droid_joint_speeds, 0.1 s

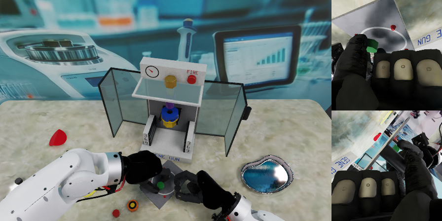R joints -88 -50 43 -82 -21 -44 -24, 336 -51 120, -12 99 -1, -99 -12 0, 16, tips -31 -112 210, -32 -150 208, -15 -109 143, -2 -110 132, 8 -111 124. L joints 77 -52 -50 -102 48 -26 -25, 353 -1 106, -33 -52 -78, 85 -53 0, 17, tips -21 113 208, -23 152 206, -10 112 139, 3 112 130, 13 114 120. Camera 74 -14 715, 70 0 -72, -1 -100 0

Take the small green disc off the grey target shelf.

[0.00, 0.00, 0.00, 0.00, 0.00, 0.00, 0.00, 1.00, 0.000, 0.000, 0.000, 0.000, 0.000, 0.000, 0.000, 0.000, 0.000, 0.000, 0.000, 0.000, 0.000, 0.000, 0.000, 0.36, 0.32, -0.27, -0.27, -0.03, 0.36, 0.19, 1.00, 0.000, 0.000, 0.000, 0.000, 0.000, 0.000, 0.000, 0.000, 0.000, 0.000, 0.000, 0.000, 0.000, 0.000, 0.000]
